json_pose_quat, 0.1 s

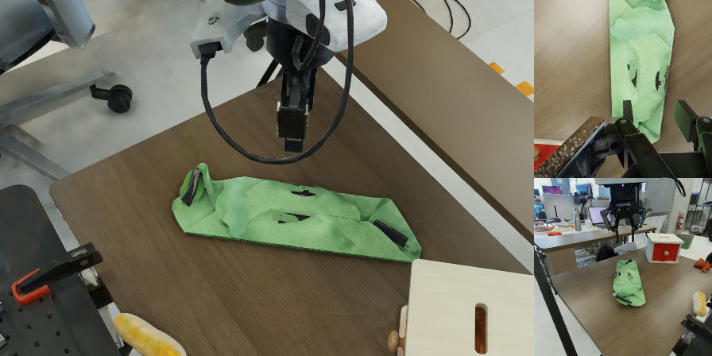R 610 114 155, -6 -8 -100, 59 80 -10, 45. Camera 299 -386 809, 30 54 -78, 88 -48 0
{"arm": {"position": [0.610, 0.114, 0.155], "rotation": [0.019, -0.314, -0.948, 0.046], "gripper": 0.045}}

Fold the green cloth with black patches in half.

{"arm": {"position": [0.612, 0.116, 0.156], "rotation": [0.015, -0.315, -0.948, 0.038]}}
